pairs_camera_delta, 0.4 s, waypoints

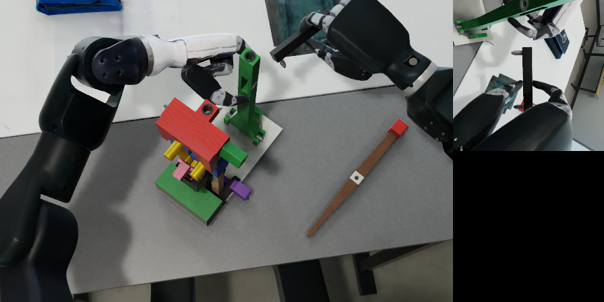R 109 -162 872, -59 -23 77, -46 -69 -56, 14, tips 19 95 171, 20 130 188, 2 93 123, -16 98 125, -34 101 121. L 33 -83 891, 70 64 33, 62 -77 19, 15, tips 11 94 168, 13 132 178, 20 94 118, 37 92 111, 53 94 119. Camera 1018, 0 -27 -96

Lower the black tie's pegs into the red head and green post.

R: position x=-20 y=-7 z=-115 rotation rx=+21.2 ry=-17.9 rz=+1.3 grip=-14 index index_x=+0 index_y=+0 index_z=+0 ring ring_x=+0 ring_y=+0 ring_z=+0 | L: position x=+0 y=+0 z=+0 rotation rx=-0.1 ry=+0.0 rz=+0.0 grip=-15 thumb thumb_x=+0 thumb_y=+0 thumb_z=+0 index index_x=+0 index_y=+0 index_z=+0
